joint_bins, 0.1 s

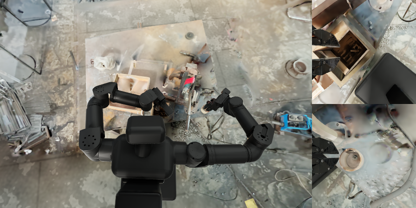R joints 100 -94 -78 -97 -156 34 -50, 352 -444 111, 7 8 -99, -62 -78 -10, 10. L joints -74 16 -95 -116 -19 51 -84, 321 -68 161, -2 -7 -100, -66 75 -4, 26. Camera 1 -44 1254, 30 1 -95, 6 -100 1

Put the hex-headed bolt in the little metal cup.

128 140 129 116 130 127 137 22 126 135 130 124 129 126 126 62
